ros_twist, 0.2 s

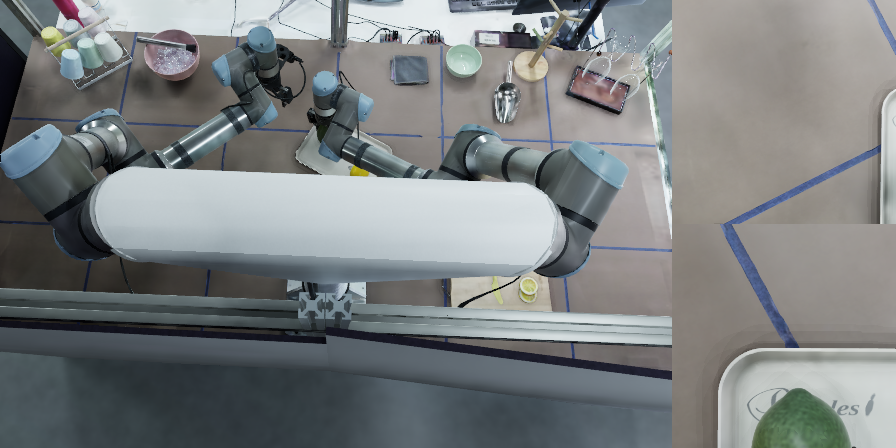R 584 23 34, -1 -1 -100, -46 -89 1, 63. L 633 203 163, -1 0 -100, -47 -88 0, 87. Camera -267 -22 1628, 30 0 -95, 3 -100 1

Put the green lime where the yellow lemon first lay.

right_twist: {linear: {x: 0.001, y: 0.002, z: 0.009}, angular: {x: -0.01, y: 0.00, z: -0.01}}
right_gripper: {position: 0.045}
left_twist: {linear: {x: 0.000, y: 0.000, z: 0.000}, angular: {x: 0.00, y: 0.00, z: 0.00}}
left_gripper: {position: 0.088}
